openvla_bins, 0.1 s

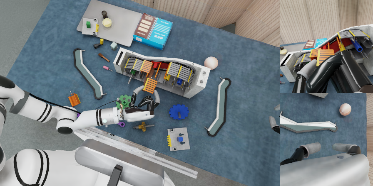R 447 69 536, -24 -33 91, 30 -92 -25, 23, tips 3 99 120, -8 122 145, -14 81 85, -30 80 74, -46 82 66. L 32 -10 606, 32 -84 45, 92 38 5, 38, tips 9 92 127, 27 126 146, 22 86 74, 40 82 70, 57 84 62. Camera 751, 1 -25 -97

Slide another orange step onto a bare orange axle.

128 128 128 128 128 128 77 128 128 128 128 128 128 128 128 128 128 128 128 128 128 128 126 128 131 120 132 127 0 128 128 128 128 128 128 128 128 128 128 128 128 128 128 128
